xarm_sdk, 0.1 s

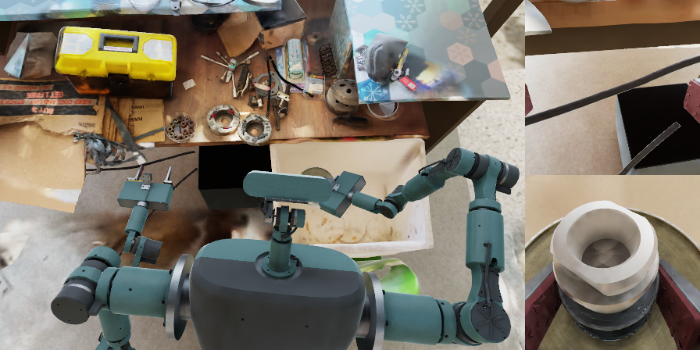R 412 -139 -90, 43 65 -62, 83 -55 0, 45. L 390 416 -30, 94 0 -34, 0 -100 1, 86. Camera -9 30 1100, 35 2 -94, 9 -100 1
right.set_servo_cartesian([411.9, -138.8, -89.8, -180.0, -51.5, 56.4])
right.set_gripper_position(447)
left.set_servo_cartesian([390.1, 415.8, -30.4, 178.3, -70.4, 1.8])
left.set_gripper_position(850)

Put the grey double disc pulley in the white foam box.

right.set_servo_cartesian([412.1, -136.2, -148.5, -180.1, -51.5, 61.1])
right.set_gripper_position(0)
